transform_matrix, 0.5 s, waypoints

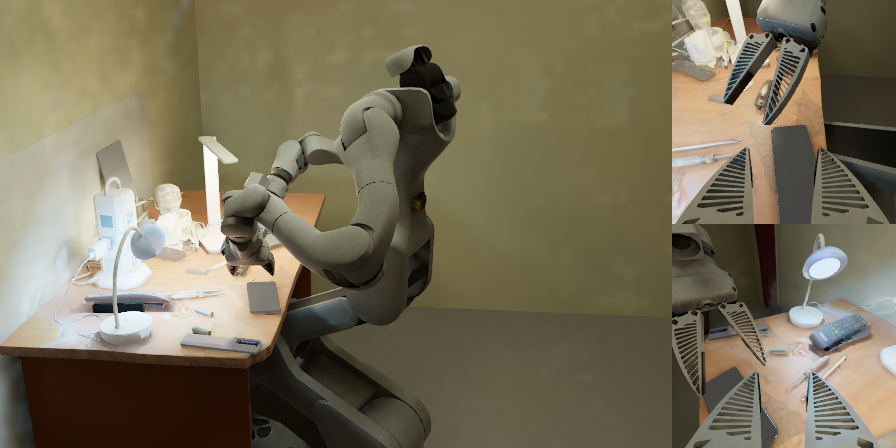R 147 119 111, 4 82 -57, 100 -4 0, 64. L 69 156 89, 34 -62 -71, -87 -49 0, 86. Base. Camera -890 1518 818, 44 -83 -34, -88 -47 0
right matrix: 0.027 0.999 0.036 0.147 0.574 -0.045 0.818 0.119 0.819 -0.002 -0.574 0.111; gripper: 0.064
left matrix: 0.345 -0.874 0.342 0.069 -0.620 -0.485 -0.616 0.156 0.705 0.001 -0.709 0.089; gripper: 0.086
base: 0.000 0.000 0.000

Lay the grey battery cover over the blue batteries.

right matrix: 0.029 0.999 0.038 0.150 0.577 -0.048 0.815 0.041 0.816 -0.002 -0.578 0.125; gripper: 0.066
left matrix: 0.311 -0.927 0.208 0.161 -0.745 -0.373 -0.553 0.122 0.590 0.017 -0.807 0.071; gripper: 0.082
base: 0.000 0.000 -0.001
